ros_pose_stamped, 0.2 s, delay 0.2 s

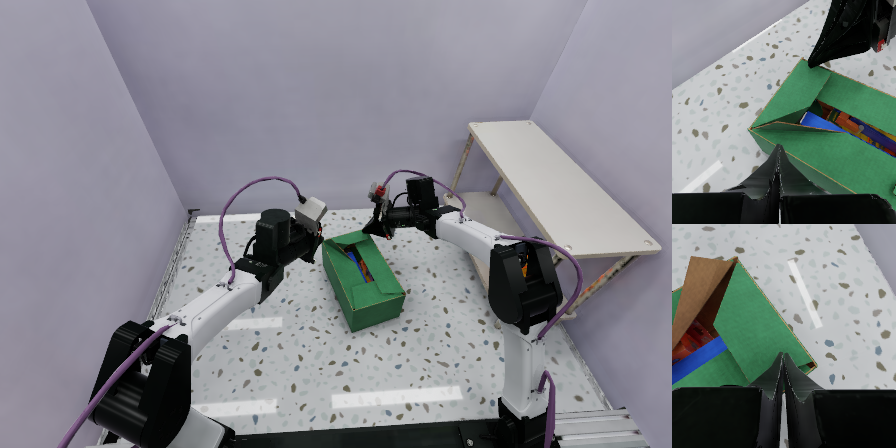R 504 -51 154, 33 86 -39, 94 -34 5, 0. L 420 78 216, 73 -61 -31, -65 -76 -3, 0. Camera -89 68 812, 68 -4 -73, -6 -100 0
right_pose: {position: {x: 0.5045, y: -0.0511, z: 0.1542}, orientation: {x: -0.673, y: -0.490, z: -0.463, w: 0.303}}
right_gripper: {position: 0.0000}
left_pose: {position: {x: 0.4204, y: 0.0782, z: 0.2161}, orientation: {x: 0.757, y: -0.289, z: 0.554, w: 0.189}}
left_gripper: {position: 0.0000}

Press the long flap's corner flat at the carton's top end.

right_pose: {position: {x: 0.4849, y: -0.0466, z: 0.1333}, orientation: {x: -0.679, y: -0.488, z: -0.441, w: 0.327}}
left_pose: {position: {x: 0.4148, y: 0.0885, z: 0.1743}, orientation: {x: 0.796, y: -0.289, z: 0.499, w: 0.183}}
